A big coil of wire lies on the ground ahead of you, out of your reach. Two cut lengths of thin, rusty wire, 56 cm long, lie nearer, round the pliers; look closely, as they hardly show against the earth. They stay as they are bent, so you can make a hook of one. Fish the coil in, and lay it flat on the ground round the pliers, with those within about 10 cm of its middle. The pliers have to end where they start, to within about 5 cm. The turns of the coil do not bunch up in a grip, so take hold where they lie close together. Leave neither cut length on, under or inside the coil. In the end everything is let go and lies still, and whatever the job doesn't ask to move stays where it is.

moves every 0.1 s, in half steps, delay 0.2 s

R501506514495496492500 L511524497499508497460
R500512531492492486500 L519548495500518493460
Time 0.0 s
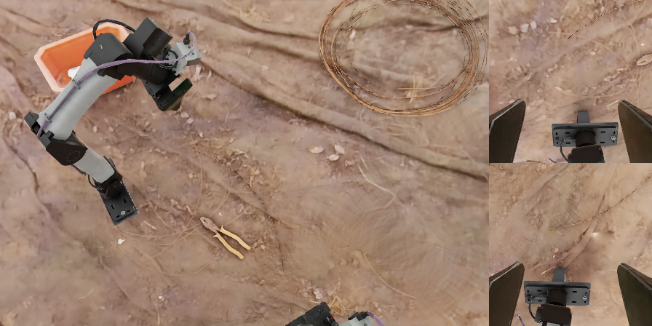C569 R538741241537590525552502415087 L453739393546586522545499411087

R499518544488486477500 L530568493500526488473
R501508545489488468500 L541562490504534479500
R507498539491490462500 L550548491508536472500
R514494539493492458500 L556546492507538469500
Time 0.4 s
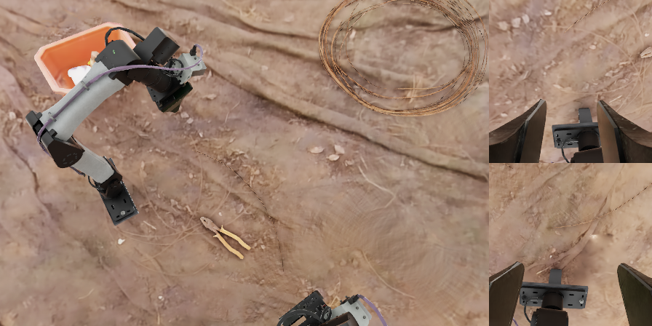C569 R537745246535591523558499419087 L454749392543589517541497409047

R517496538491492457500 L558548493507540469500
R518498536492494460500 L558546493506540471500
R519494537493494458500 L557548490504542470500
R521492539494494456500 L559546491505542468500
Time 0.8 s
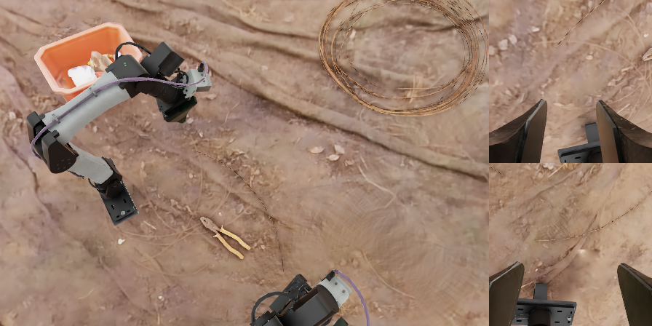C569 R535750255546586522566483427087 L458764391551586508525494403046

R520490536495494457500 L557544490505540468500
R519488537494492456500 L557546490505540468500
R519486537494492456500 L560550490504542470500
R519484535493490458500 L557550490503540472500
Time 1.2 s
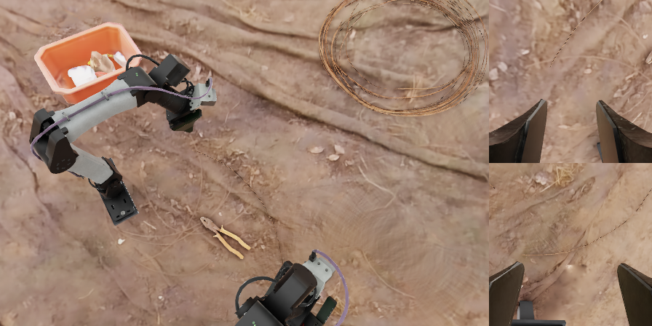C569 R535753261555581521569471433087 L462775389556583499510492401046

R519484535493490458500 L557558490500542472500
R519484535494490456500 L556562489499542474500
R516482535494490456500 L554556488499540474500
R516480535494488456500 L555558487499542474500
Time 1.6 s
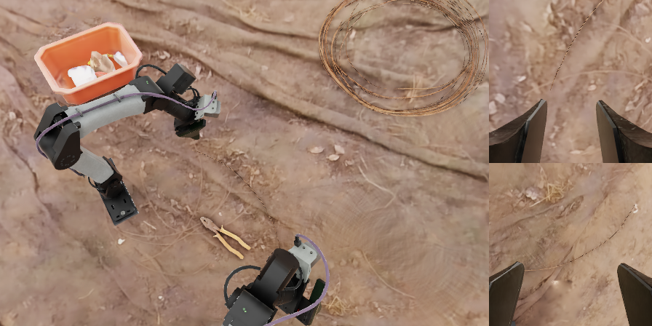C569 R535757269565573521569455443087 L468787387562577488491492401046

R517478538494488456500 L555560487500542472500
R518478536495490457500 L553558486500540472500
R517478538495490457500 L551562482499540474500
R516480540495490457500 L552562480499542474500
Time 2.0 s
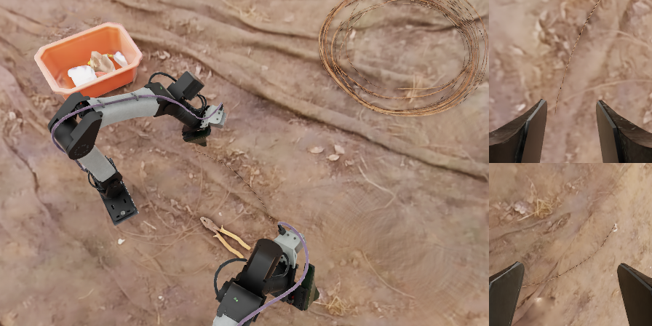C569 R535760275573564523566441453087 L473800387564573477474492404046

R514482539494488459500 L552560480498542473500
R515484542493488461500 L546566479497540475500
R514486543493488461500 L546566479497538475500
R512488545492490463500 L543560479498536476500
